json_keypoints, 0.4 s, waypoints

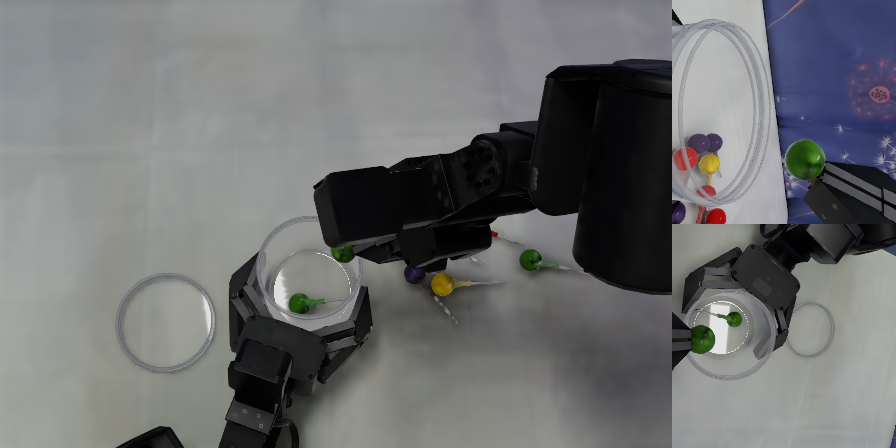R 352 -33 162, 2 47 -88, 97 19 12, 3. L 358 18 51, 91 -37 -18, -37 -93 0, 99. Camera 157 8 862, 29 -1 -96, -5 -100 0
{"right": {"points": [349.6, -89.3, 268.3, 340.8, -35.4, 160.8, 362.9, -31.1, 163.6]}, "left": {"points": [248.5, 62.4, 72.0, 336.0, -36.7, 50.8, 380.3, 73.3, 51.2]}}

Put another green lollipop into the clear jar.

{"right": {"points": [338.9, -29.2, 263.4, 336.5, 16.3, 152.0, 356.0, 19.7, 154.7]}, "left": {"points": [248.7, 62.4, 72.1, 339.7, -27.8, 50.9, 376.9, 64.5, 51.2]}}
